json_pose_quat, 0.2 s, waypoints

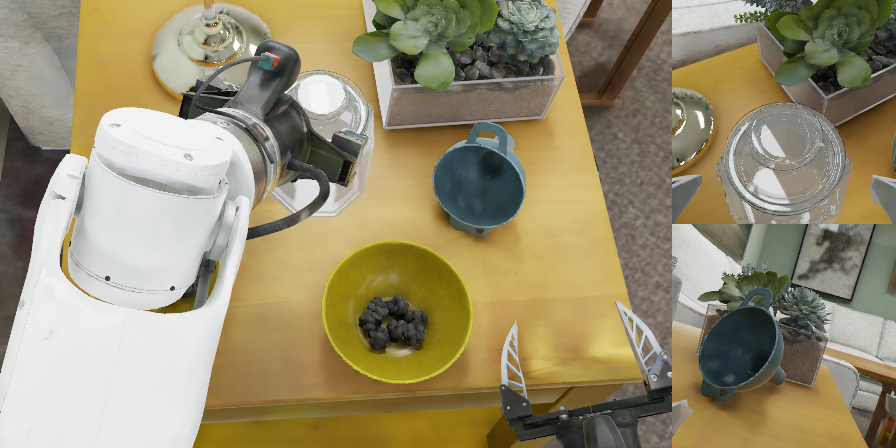R 409 -107 59, 99 13 8, 10 -95 29, 105. L 562 158 200, 67 -32 -67, -44 -90 0, 86. Camera 144 178 835, 44 -7 -89, -4 -100 6
{"right": {"position": [0.409, -0.107, 0.059], "rotation": [0.061, 0.663, 0.146, 0.732], "gripper": 0.105}, "left": {"position": [0.562, 0.158, 0.200], "rotation": [0.091, 0.891, -0.204, 0.395], "gripper": 0.086}}

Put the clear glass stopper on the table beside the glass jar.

{"left": {"position": [0.572, 0.156, 0.204], "rotation": [0.090, 0.897, -0.217, 0.375], "gripper": 0.085}}
